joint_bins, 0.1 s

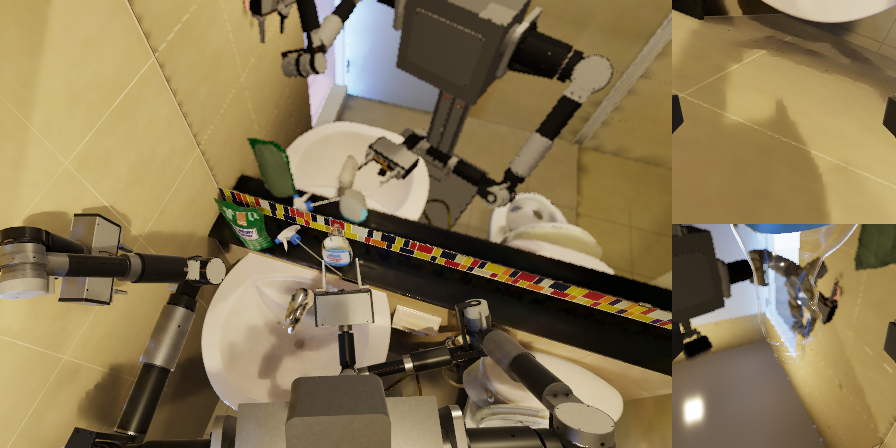R joints -53 93 -12 -85 115 -98 97, 460 -20 148, 98 3 22, -4 100 0, 82. L joints 2 103 65 115 104 -150 12, 363 436 380, 23 2 -97, -97 3 -23, 82. Camera 29 -2 1153, 49 -1 -87, -4 -100 -1

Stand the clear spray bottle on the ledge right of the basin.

129 128 128 128 128 128 128 255 128 128 128 128 128 128 128 255
